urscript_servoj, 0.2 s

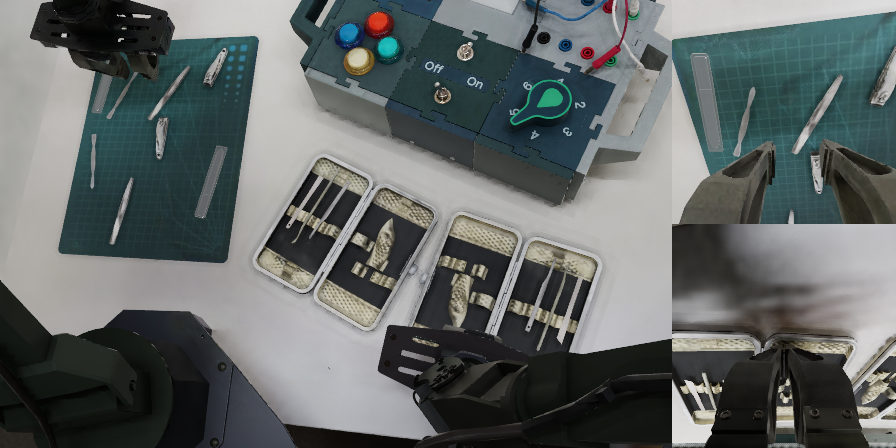R joints 88 23 44 -42 29 -41, 74 -1 16, 29 1 -96, 22 97 8, 0. L joints 13 25 19 1 45 19, 384 384 58, -1 3 -100, -13 -99 -3, 28. Camera -4 -1 712, 28 19 -94, 5 -98 -18
servoj([1.5294, 0.3956, 0.7649, -0.7298, 0.5079, -0.7136]) # right
rq_move(255) # right
servoj([0.2266, 0.4437, 0.3355, 0.0253, 0.7785, 0.3303]) # left
rq_move(153) # left

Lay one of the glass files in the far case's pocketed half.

servoj([1.5241, 0.4044, 0.7663, -0.7267, 0.5056, -0.7172]) # right
servoj([0.2939, 0.5083, 0.2216, 0.0109, 0.8283, 0.3834]) # left
rq_move(149) # left
